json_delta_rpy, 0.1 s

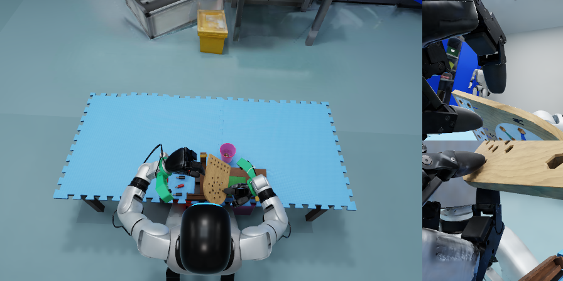R 214 -65 169, -44 68 58, 13 69 -71, 7, tips 8 81 122, 5 97 116, -42 46 51. L 252 21 253, -8 -82 -57, 12 56 -82, 28, tips -5 -70 128, -6 -105 123, -46 -48 60. Camera -132 -2 1105, 52 -1 -85, 1 -100 2

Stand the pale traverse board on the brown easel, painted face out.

{"right": {"grip": 0.00}, "left": {"position": {"x": -0.9, "y": -4.3, "z": -2.6}, "rotation": {"roll": 0.7, "pitch": -0.4, "yaw": -0.3}, "grip": 0.36}}
